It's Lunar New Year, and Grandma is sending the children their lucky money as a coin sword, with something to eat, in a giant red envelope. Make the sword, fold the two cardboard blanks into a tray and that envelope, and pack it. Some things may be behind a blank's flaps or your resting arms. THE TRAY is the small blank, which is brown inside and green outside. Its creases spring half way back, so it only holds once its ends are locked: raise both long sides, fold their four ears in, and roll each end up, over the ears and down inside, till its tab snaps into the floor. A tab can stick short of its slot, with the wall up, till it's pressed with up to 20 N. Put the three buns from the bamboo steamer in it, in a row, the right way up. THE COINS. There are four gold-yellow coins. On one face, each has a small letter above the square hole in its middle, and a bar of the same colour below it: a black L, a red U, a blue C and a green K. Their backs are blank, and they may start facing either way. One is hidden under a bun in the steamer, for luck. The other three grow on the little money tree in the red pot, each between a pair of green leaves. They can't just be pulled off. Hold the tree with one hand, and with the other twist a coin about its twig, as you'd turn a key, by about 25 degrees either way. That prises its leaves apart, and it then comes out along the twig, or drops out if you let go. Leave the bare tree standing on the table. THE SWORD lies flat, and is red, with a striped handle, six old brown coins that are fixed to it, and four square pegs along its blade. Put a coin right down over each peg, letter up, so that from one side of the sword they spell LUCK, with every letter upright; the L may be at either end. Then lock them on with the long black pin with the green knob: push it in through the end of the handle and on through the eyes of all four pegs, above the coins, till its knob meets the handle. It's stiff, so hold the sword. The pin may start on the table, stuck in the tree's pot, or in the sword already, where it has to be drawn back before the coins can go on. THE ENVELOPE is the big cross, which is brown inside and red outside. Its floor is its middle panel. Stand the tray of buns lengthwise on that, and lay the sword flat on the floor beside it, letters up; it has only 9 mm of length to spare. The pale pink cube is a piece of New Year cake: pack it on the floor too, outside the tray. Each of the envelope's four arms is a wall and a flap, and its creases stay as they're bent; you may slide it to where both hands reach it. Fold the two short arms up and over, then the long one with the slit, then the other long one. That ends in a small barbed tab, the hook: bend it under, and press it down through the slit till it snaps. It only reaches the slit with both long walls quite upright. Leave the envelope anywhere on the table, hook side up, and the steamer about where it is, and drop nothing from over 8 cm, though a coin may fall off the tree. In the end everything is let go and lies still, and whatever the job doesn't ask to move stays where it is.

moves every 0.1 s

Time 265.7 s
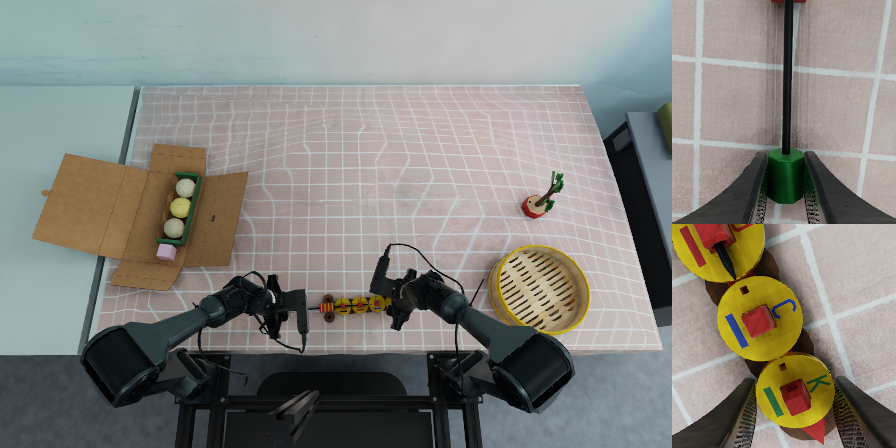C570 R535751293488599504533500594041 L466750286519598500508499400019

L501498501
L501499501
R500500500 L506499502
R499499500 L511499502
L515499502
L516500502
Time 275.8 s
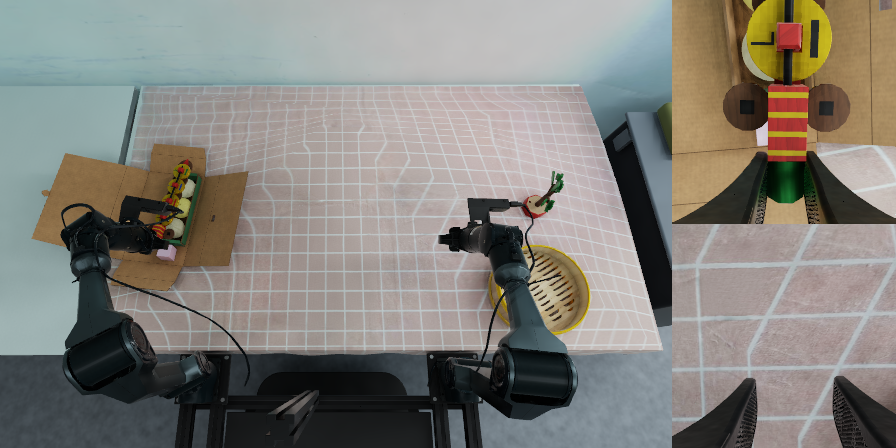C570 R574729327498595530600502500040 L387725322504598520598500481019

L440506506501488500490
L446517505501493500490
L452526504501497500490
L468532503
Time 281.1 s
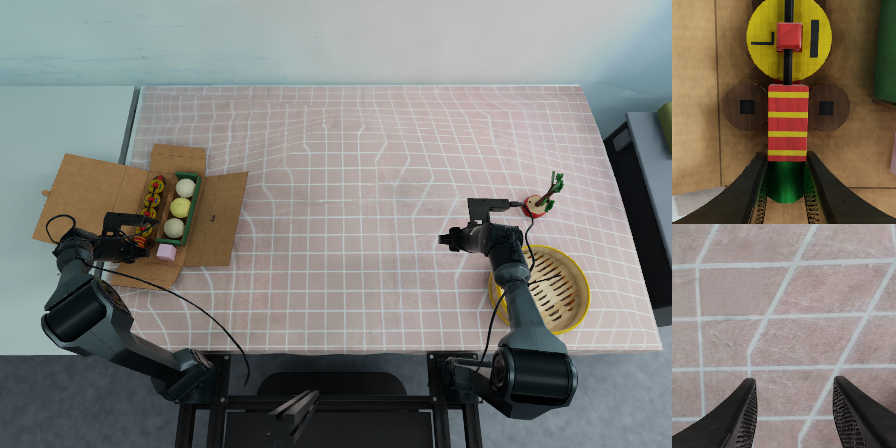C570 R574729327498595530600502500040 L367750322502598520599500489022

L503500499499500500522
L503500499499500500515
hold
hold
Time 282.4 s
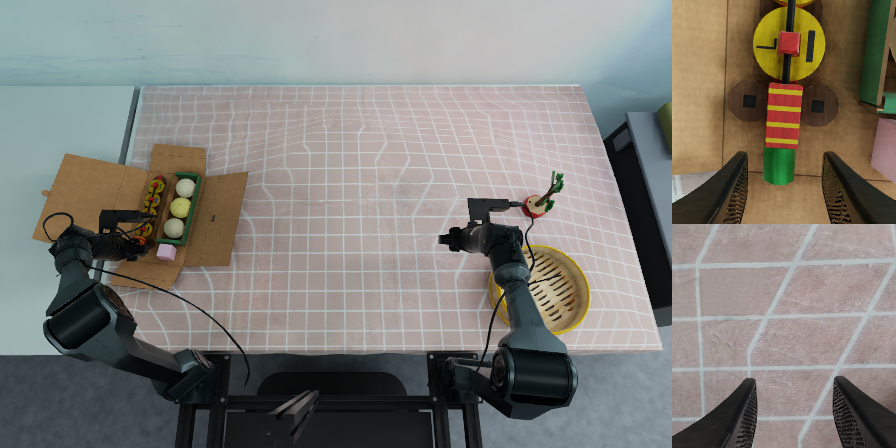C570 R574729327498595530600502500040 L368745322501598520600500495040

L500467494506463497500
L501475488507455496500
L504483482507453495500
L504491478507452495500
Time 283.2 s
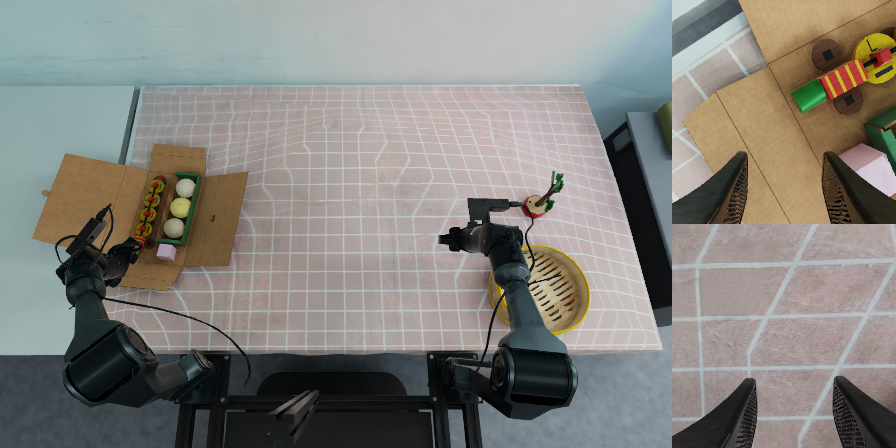C570 R574729327498595530600502500040 L371734310482595526551486585040

L502501474508452498500
L502508475507462498500
L501514477505473499500
L500511487503486500500
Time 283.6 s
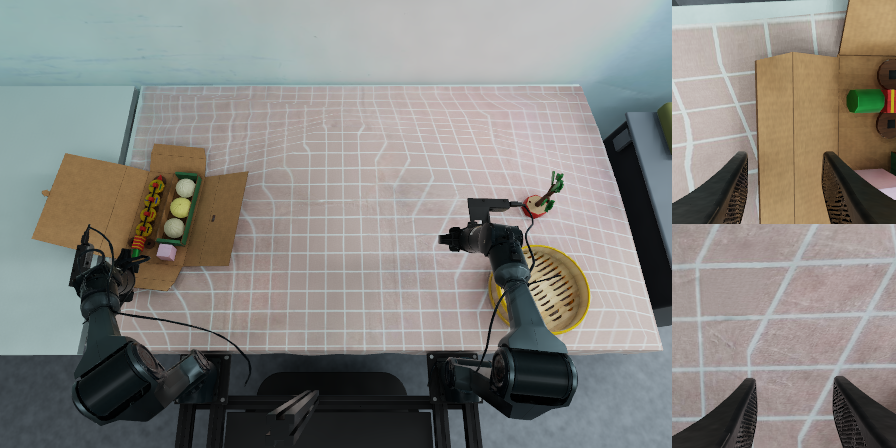C570 R574729327498595530600502500040 L373738302475594522512481597040

L497504495502494501500
L496499500502498502500
L496498501
L497499501
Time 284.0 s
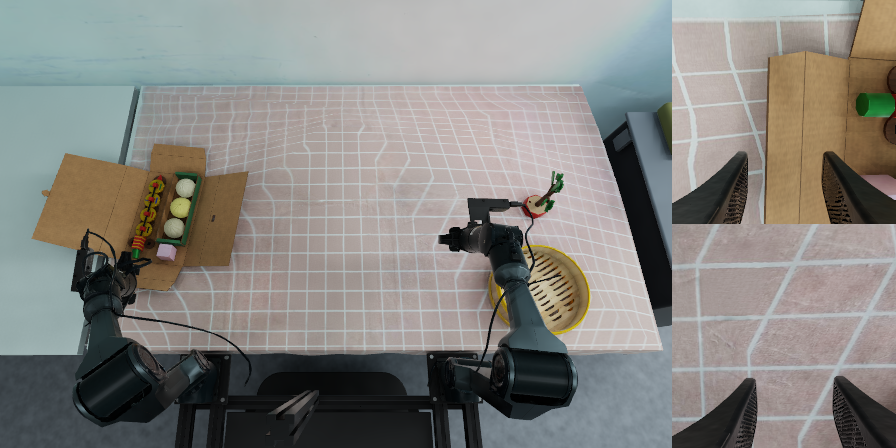C570 R574729327498595530600502500040 L373738301474594522509480597040

L497499500
L497499500
L497499500
L497499500
L497499500
L497499500
L497499500
L497499500
L497499501
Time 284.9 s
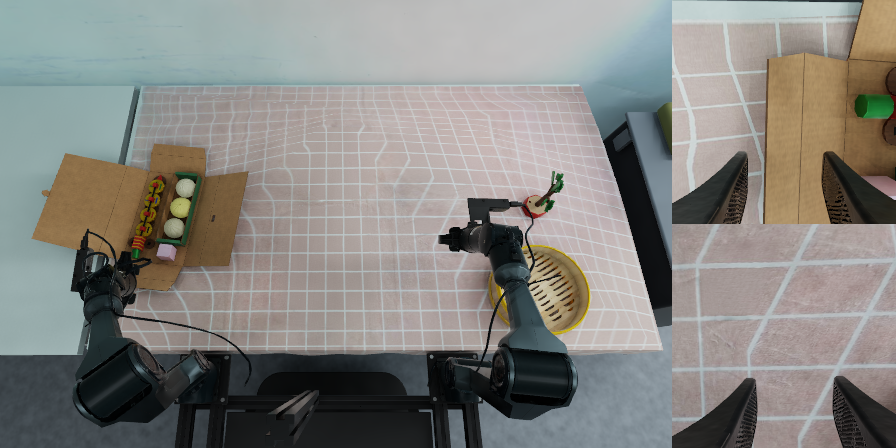C570 R574729327498595530600502500040 L373738301473594522509479597040

L498499500
hold
hold
L499508500
L498517500
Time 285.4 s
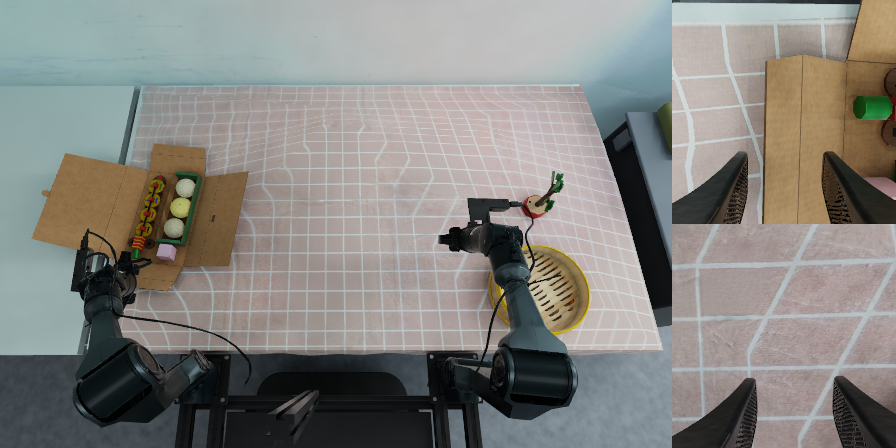C570 R574729327498595530600502500040 L373739301472593523510479597040

L498524500
L499529500
L499521500
L499512500
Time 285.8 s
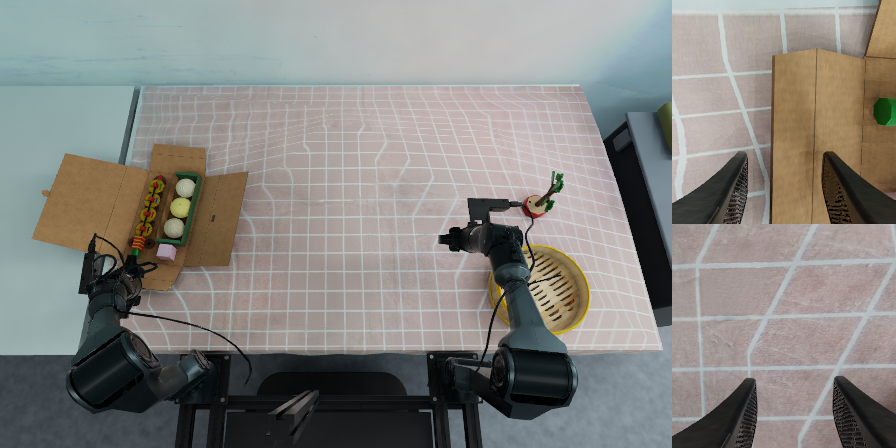C570 R574729327498595530600502500040 L372745301472593524510478597040

L500505505
L501504509
L501503512
L501501514
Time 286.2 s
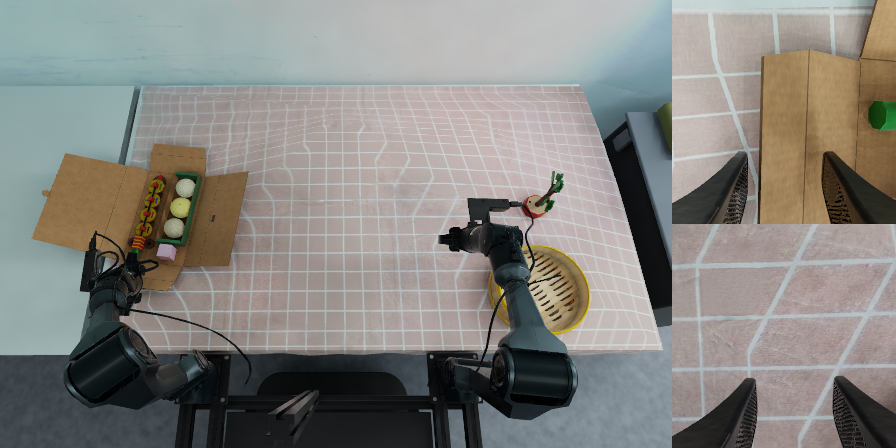C570 R574729327498595530600502500040 L372746303472593523509478597040

L502495512501501499500
L502490510502501498500
L502486512505501498500
L502482516508500498500
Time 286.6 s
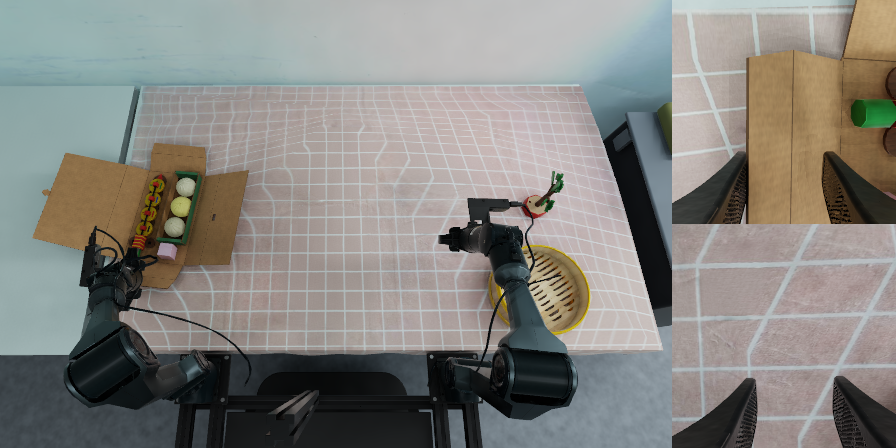C570 R574729327498595530600502500040 L373744306473593526510476596040

L502484519508499499500
L502486522506499499500
L501493523501499500500
L503497525497500500500
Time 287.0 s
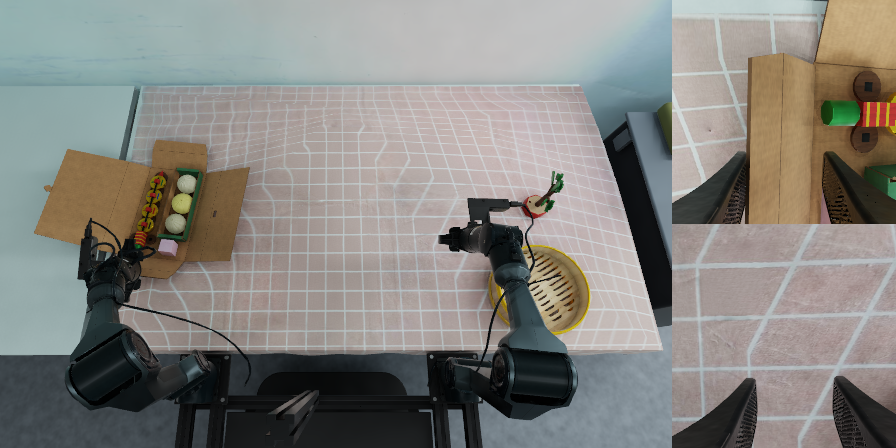C570 R574729327498595530600502500040 L373740312473591530509471595040

L503505523490500500500
L503511519485500500500
L502510511488499500500
L502510508487499501500
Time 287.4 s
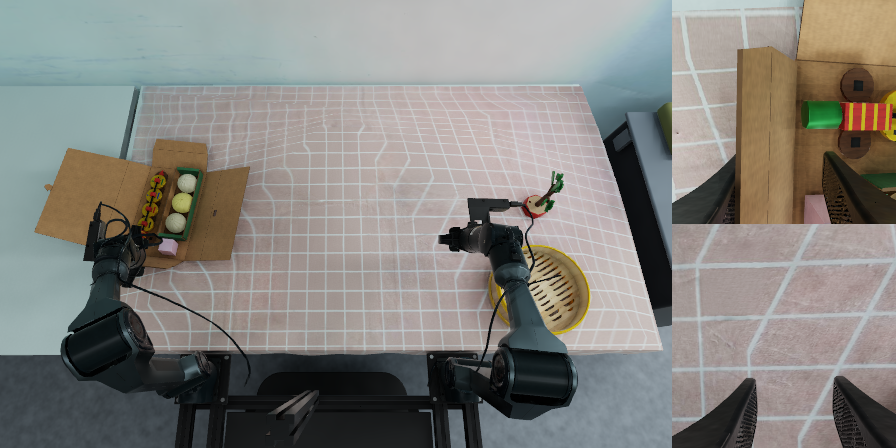C570 R574729327498595530600502500040 L374742318472594520510483598040

L502509507485499501500
L502507506487499500500
L502506504489500500500
L502507504490500500500
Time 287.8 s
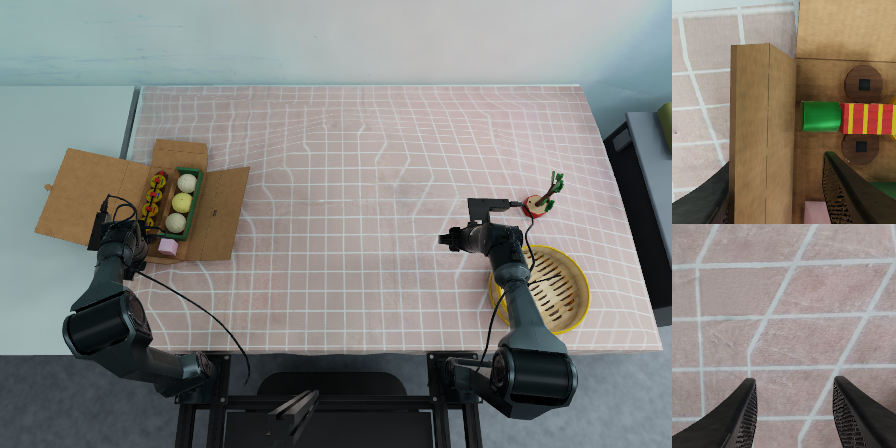C570 R574729327498595530600502500040 L374744320471595508510495599040

L502506501493500500491
L502505498496499500491
L501503495497499500486
L502503495498499500489
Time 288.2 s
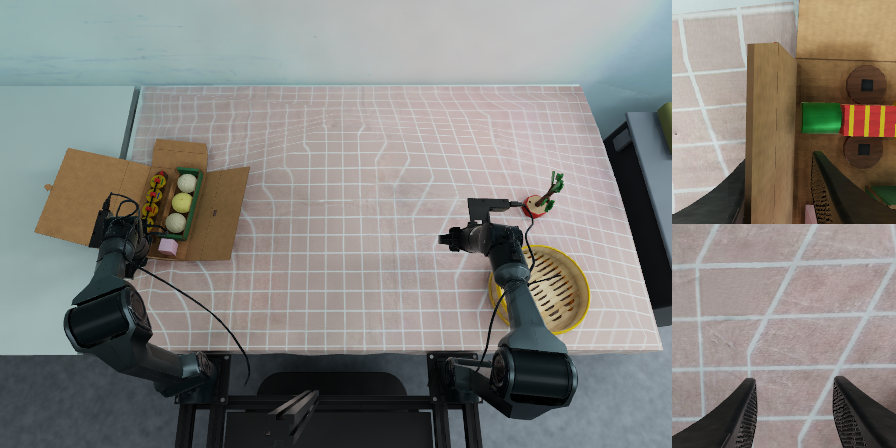C570 R574729327498595530600502500040 L374744320470595505510498599025

L502503493498500499485
L502503492498500499490
L501502494498500500495
L501501497
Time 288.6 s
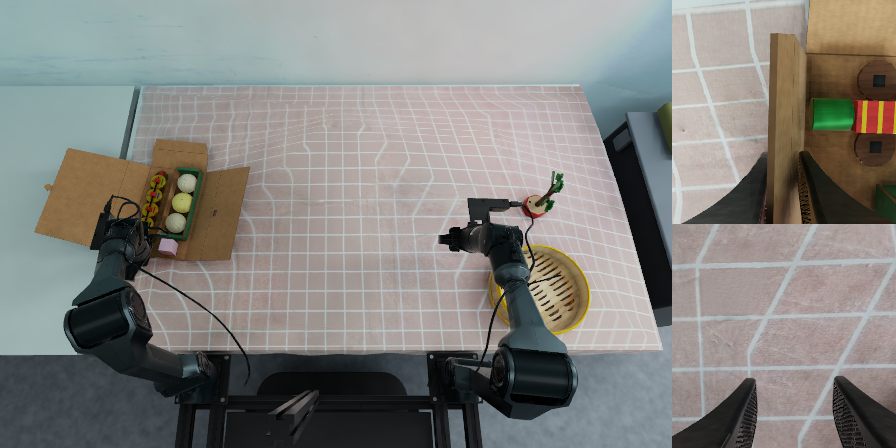C570 R574729327498595530600502500040 L374745318470595504510499599013

L501501498499500500487
L501501498499500500487
L501501494
L501502492496499499500
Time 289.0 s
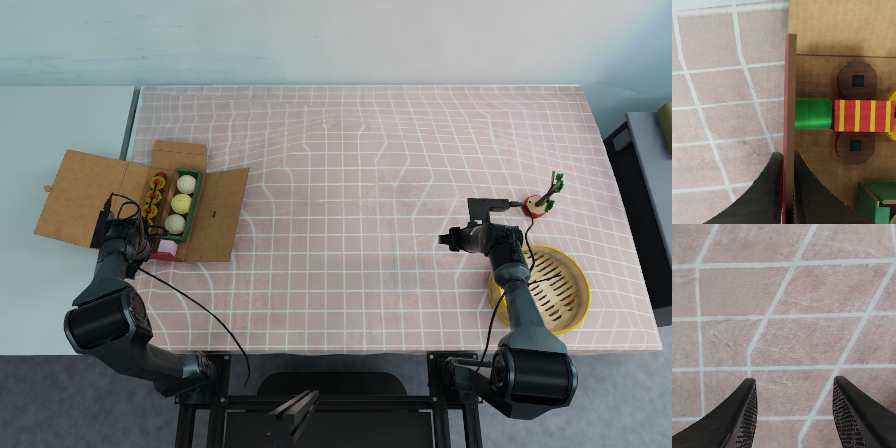C570 R574729327498595530600502500040 L374744320470595507511496599003

L501502493496499499500
L501502492496499499500
L501502492496499499499
L501502492496499499499
L501502492497499499499
L501502492496499499499
L501502492496499499499
L501502492497499499499
L501502492497499499499
L501502493496499499499
L501502492496499499499
L501502492497499499499
L501502492497499499499
L501502492496499499499
L501502492496499499499
L501502492497499499499
L501502492497499499499
L501502492496499499499
L501502492496499499499
L501502492497499499499
L501502492497499499499
L501502492496499499499
L501502492496499499499
L501502493497499499499
L501502492497499499499
L501502492496499499499
L501502492496499499499
L504500493497500499499
L506498494497502499499
L511497496496504499499
L514497497496506499499
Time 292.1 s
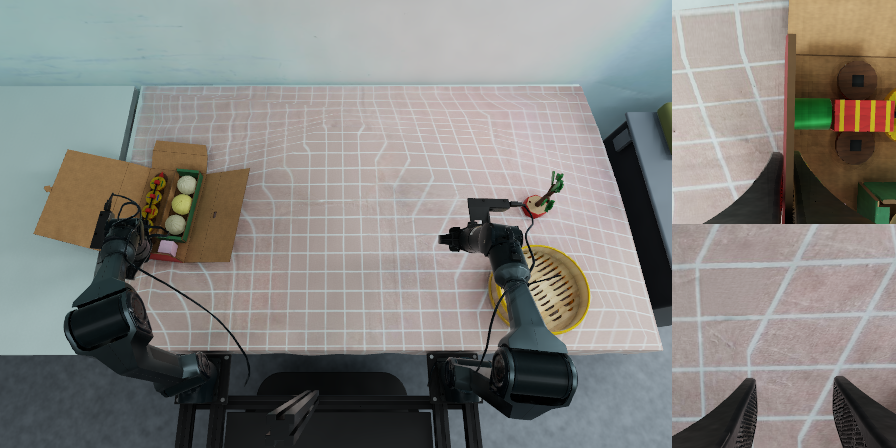C570 R574729327498595530600502500040 L375744320470595507512497599003

L520498500496509499499
L524499503497511500499
L528499505497514500499
L530499506498515500499
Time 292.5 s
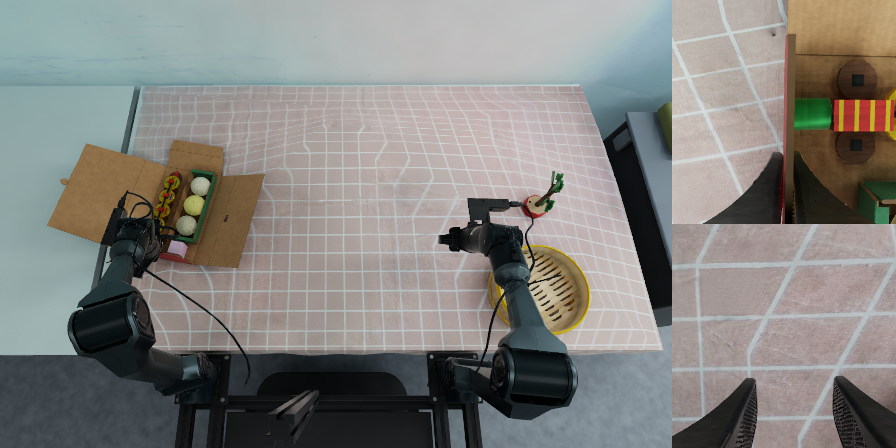C570 R574729327498595530600502500040 L380744320471595507519498598003

L529499507498516500499
L529499508498516500499
L529498509498517500499
L530498510499517500499
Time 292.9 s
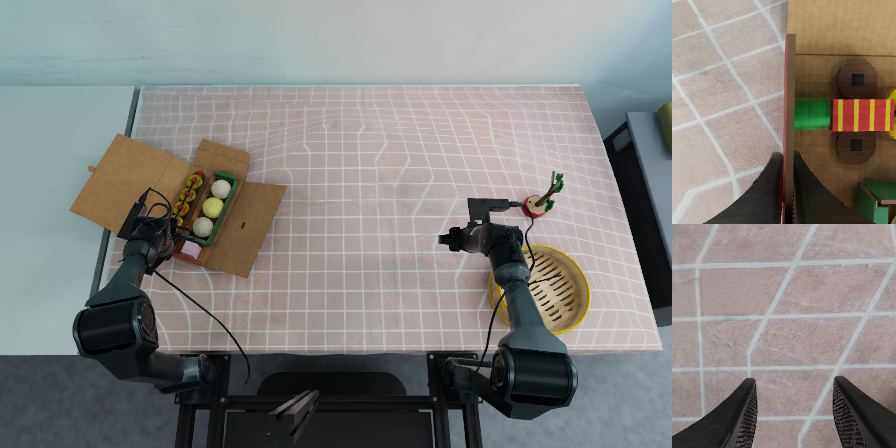C570 R574729327498595530600502500040 L390744322472595510535500594003

L530498510499517500499
L530498510500516500499
L530498511500516500499
L531498511500516500499
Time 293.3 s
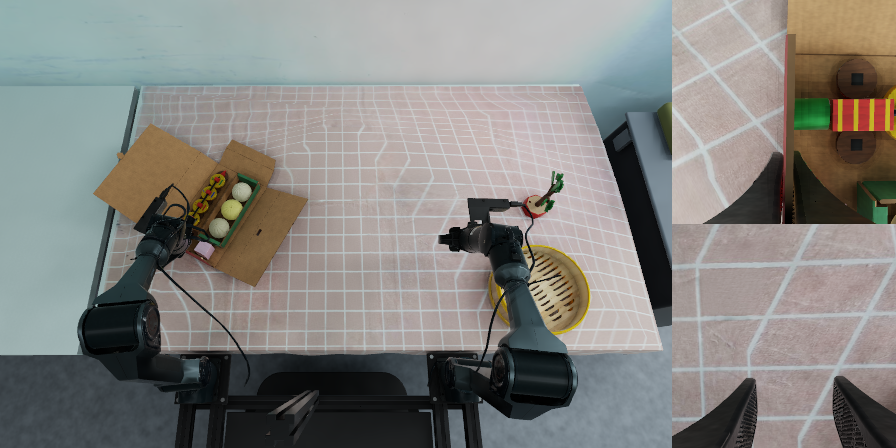C570 R574729327498595530600502500040 L397744325474596513547500588003

L531498511500517500499
L531498511500517500499
L531498511500517500499
L531498512500516500499
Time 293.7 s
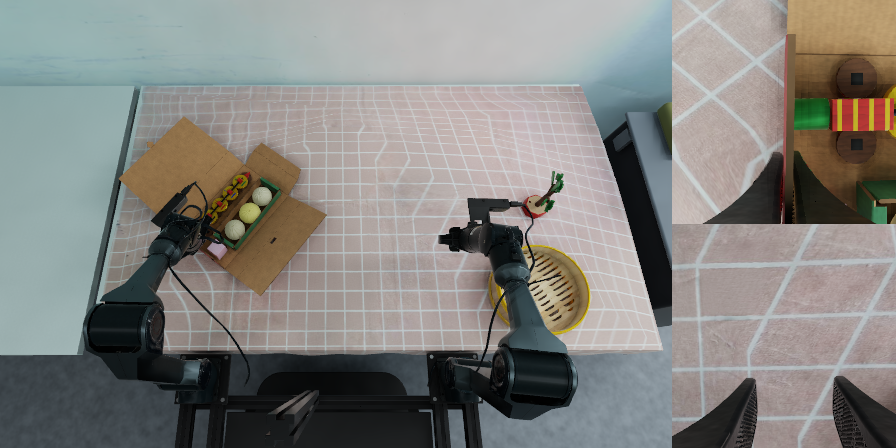C570 R574729327498595530600502500040 L407744327476596517561501579003

L531498512501516500499
L531497513501516500499
L531498514501516500499
L532498514500516500499
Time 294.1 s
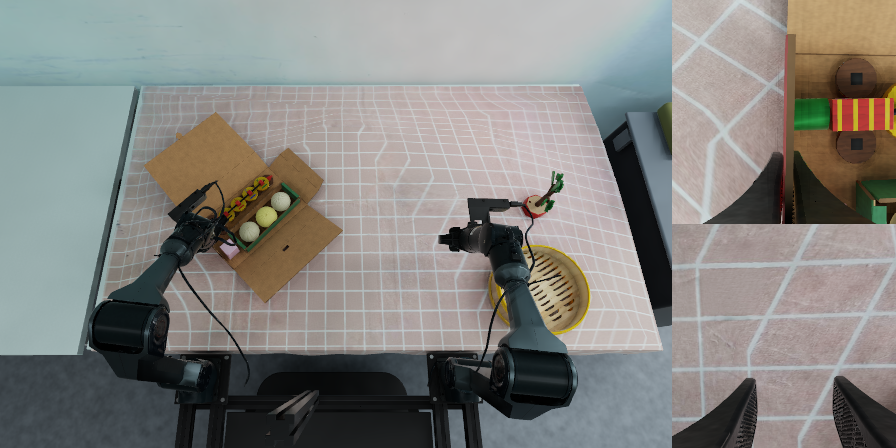C570 R574729327498595530600502500040 L416744330479595521572501569003

L532498514500516500499
L532498514500516500499
L532499514500516500499
L532499514500516499499
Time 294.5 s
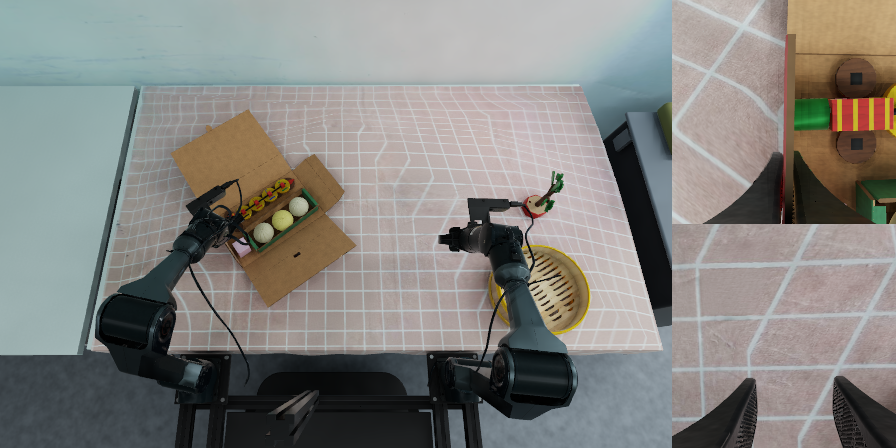C570 R574729327498595530600502500040 L424744333482595524582501557003

L532499513500516499499
L533499513501516499499
L534499512501516500499
L534499512501516500499
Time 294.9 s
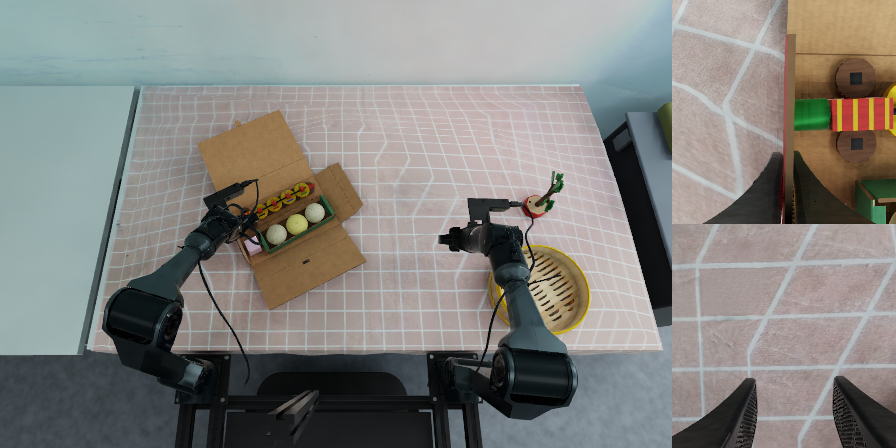C570 R574729327498595530600502500040 L433744336486596526590501544003

L533498513500516500499
L533498513500516499499
R492502504 L533498513501516499499
R485503508500500502500 L534498511501516499499
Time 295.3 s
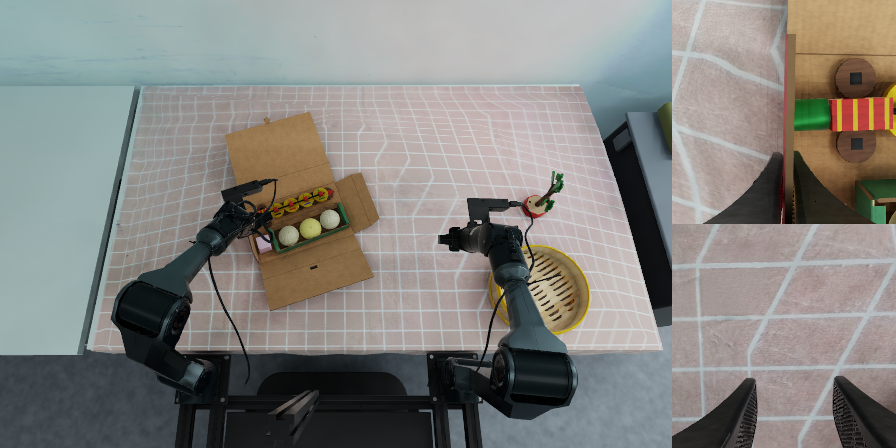C570 R574729328498595530600502500040 L441744339490596528595501530003

R474505515500500504500 L534498511501516500499
R466506520501500506500 L534498512501516500499
R461507523501500508500 L533498511500515499499
R459507523501501509500 L531497510500514499499
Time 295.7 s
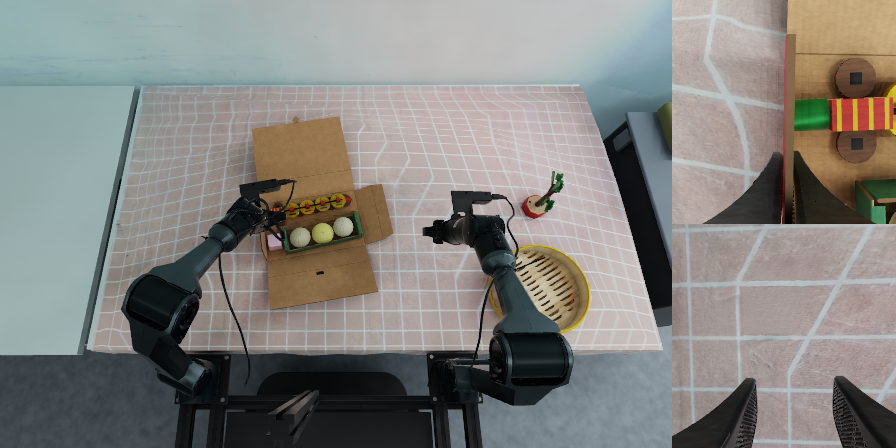C570 R564732333493595529600507502040 L450744342495596529599501515003

R459507523501501510500 L527498509500512499499
R461506522501501509500 L523499507500510500499
R472504516501501507500 L517499504500508500499
R476503514501501506500 L514499503500506500499
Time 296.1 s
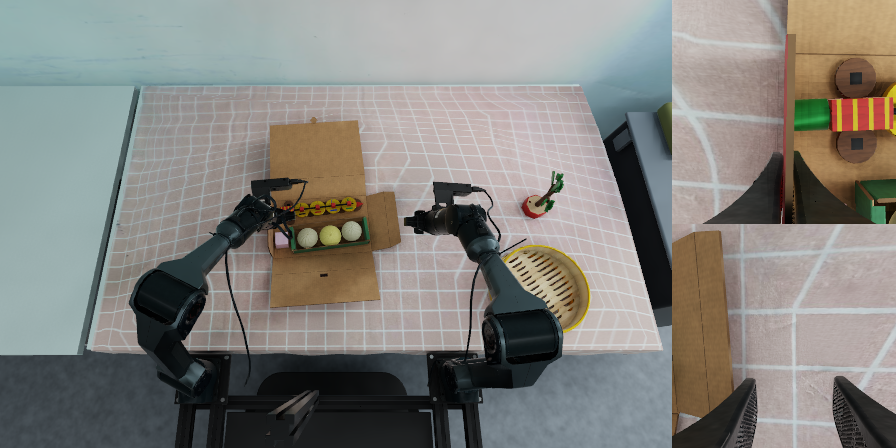C570 R553734340485594530599515502040 L455744344497595530600501507003

R478503512501501505500 L512499502500505500499
R478504512500501505500 L511499502500505500499
R480503511500501504500 L511499502500504500499
R485502508500501503500 L510499502500504500499
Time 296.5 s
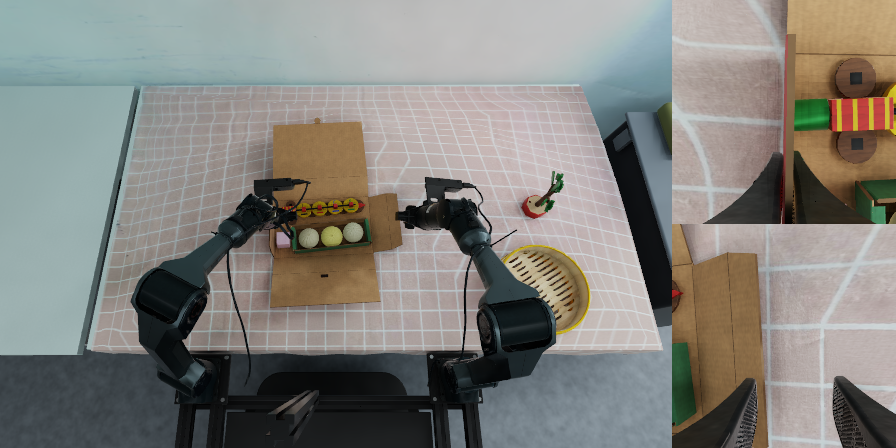C570 R548735343482594530598518502040 L456744344498596530600501505003

R487501507501501503500 L509499502500504499499
R488501506 L508498501500503499499
R488502506 L508498501500503500499
R489502506 L507498502
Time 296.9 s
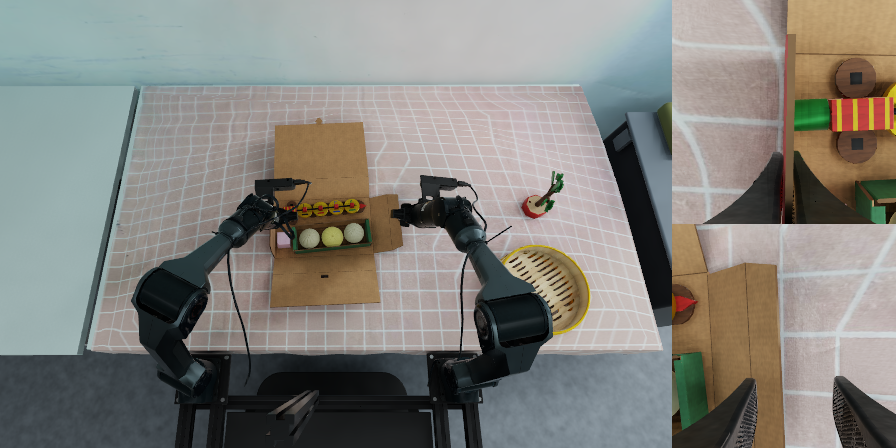C570 R545735344481593530598520502040 L456745344498596529600501504003

R489501506500501502500 L507498501
R490501506 L507498501
R492501504 L507498501
R494501502 L507498501
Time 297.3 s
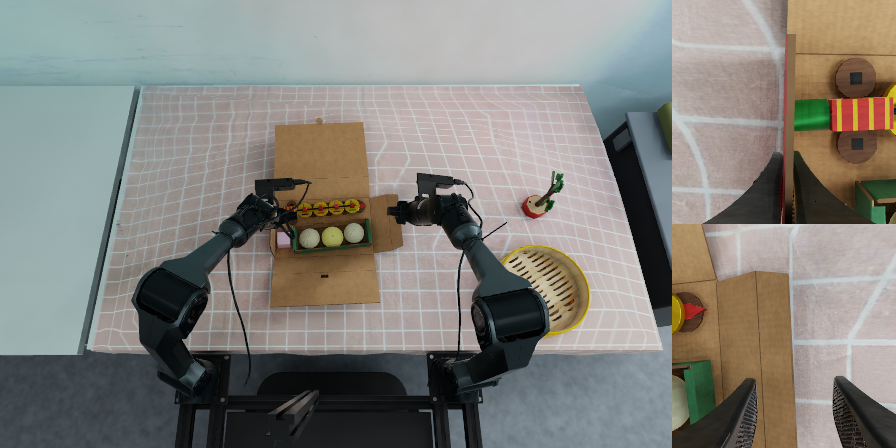C570 R543736346480593530598521501040 L456745344498596529600501504003

R496501501 L507498501
R497500501 L507498501
R497500501 L506499500
R497500501 L504499500
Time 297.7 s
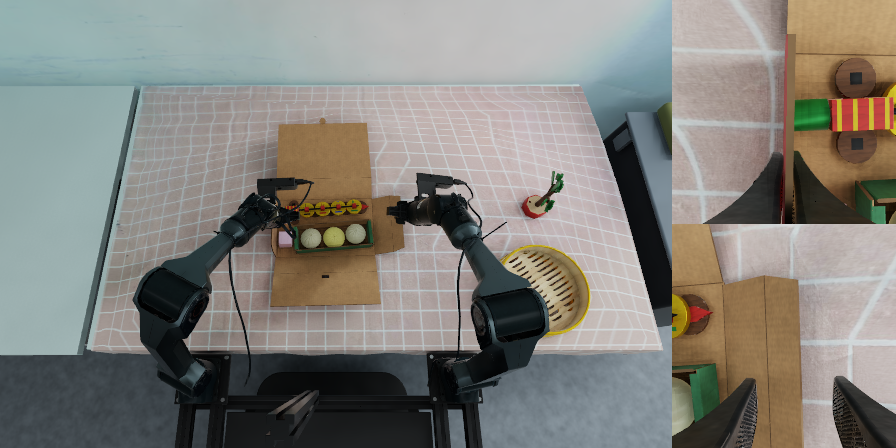C570 R543736346480593530598521501040 L457744345498595530600501502003

R497500500 L502500500
R497501500
R497501500
R497500500
R497501500
R497501500
R498501500
R498501500
R498501501
R498500501
R498501500
R498500500
R497500500
R497500500
R498500500
R498500501
R498500501
R498500500
R498501500
R497508501
R496515502500499501500 L500501500
